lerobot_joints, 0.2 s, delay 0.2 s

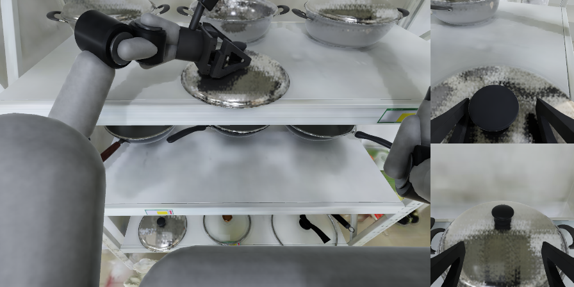R joints -33 15 25 -122 19 75 -11, 649 -323 167, 98 0 -18, 0 -100 0, 75. L joints -20 34 1 -139 43 58 -43, 507 12 54, 31 -90 -29, -94 -33 1, 66. Torso joints 702. Base. Camera 63 60 244, 70 0 -72, 0 -100 0
{"right_j1.pos": -32.6, "right_j2.pos": 15.1, "right_j3.pos": 24.9, "right_j4.pos": -122.0, "right_j5.pos": 18.9, "right_j6.pos": 75.3, "right_j7.pos": -10.5, "right_grip.pos": 84, "left_j1.pos": -19.9, "left_j2.pos": 34.2, "left_j3.pos": 0.8, "left_j4.pos": -139.1, "left_j5.pos": 42.7, "left_j6.pos": 58.3, "left_j7.pos": -42.8, "left_grip.pos": 73, "t1.pos": 702.2, "forward.pos": 0.0, "left.pos": 0.0, "turn_left.pos": 0.0}

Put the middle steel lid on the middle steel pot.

{"right_j1.pos": -32.6, "right_j2.pos": 15.1, "right_j3.pos": 24.9, "right_j4.pos": -122.0, "right_j5.pos": 18.9, "right_j6.pos": 75.3, "right_j7.pos": -10.5, "right_grip.pos": 85, "left_j1.pos": -20.4, "left_j2.pos": 34.9, "left_j3.pos": 0.2, "left_j4.pos": -138.6, "left_j5.pos": 43.5, "left_j6.pos": 57.3, "left_j7.pos": -41.5, "left_grip.pos": 73, "t1.pos": 702.3, "forward.pos": 0.0, "left.pos": 0.0, "turn_left.pos": 0.0}
